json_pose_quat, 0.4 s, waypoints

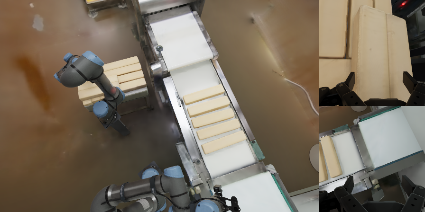R 235 -596 504, 34 -32 -88, -65 -76 2, 88. L 108 616 46, 25 -53 -81, -34 -83 44, 87. Camera 107 -262 1493, 19 24 -95, 78 -62 0
{"right": {"position": [0.235, -0.596, 0.504], "rotation": [0.093, 0.911, -0.334, 0.222], "gripper": 0.088}, "left": {"position": [0.108, 0.616, 0.046], "rotation": [0.256, 0.943, -0.133, 0.167], "gripper": 0.087}}

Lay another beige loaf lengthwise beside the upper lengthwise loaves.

{"right": {"position": [0.235, -0.596, 0.503], "rotation": [0.092, 0.914, -0.327, 0.222]}, "left": {"position": [0.141, 0.594, 0.157], "rotation": [0.202, 0.951, -0.152, 0.180]}}
